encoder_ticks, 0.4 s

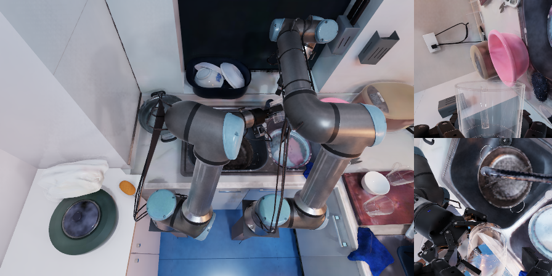R joints -90 -114 -65 -129 105 -229, 488 -280 250, -58 26 -77, 49 -64 -59, 87. L joints -110 -117 -125 50 46 -61, 438 -286 205, 42 -90 -15, 25 28 -93, 76. Camera -168 42 1004, 48 1 -87, 4 -100 1
1021,753,1313,584,3243,-554,87,800,715,622,2622,2566,1351,76

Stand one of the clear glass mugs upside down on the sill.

1034,794,1197,655,3248,-548,88,800,715,622,2622,2566,1351,35
